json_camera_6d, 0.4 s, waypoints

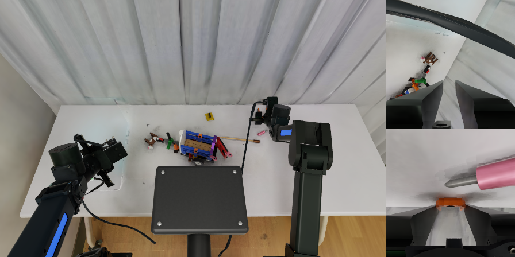R 327 -67 1028, -1 -37 93, -100 2 -1, 43. L -273 70 707, 9 -31 95, -43 -87 -24, 17. Camera 852, 0 -52 -85
{"right": {"position": [0.327, -0.067, 1.028], "rotation": [0.014, 0.929, 0.371, -1.000, 0.018, -0.008], "gripper": 0.043}, "left": {"position": [-0.273, 0.070, 0.707], "rotation": [-0.900, 0.381, 0.213, -0.426, -0.871, -0.242], "gripper": 0.017}}

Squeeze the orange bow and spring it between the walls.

{"right": {"position": [0.328, -0.065, 1.029], "rotation": [0.006, 0.932, 0.363, -1.000, 0.012, -0.015], "gripper": 0.000}, "left": {"position": [-0.273, 0.071, 0.706], "rotation": [-0.900, 0.381, 0.213, -0.426, -0.871, -0.244], "gripper": 0.017}}
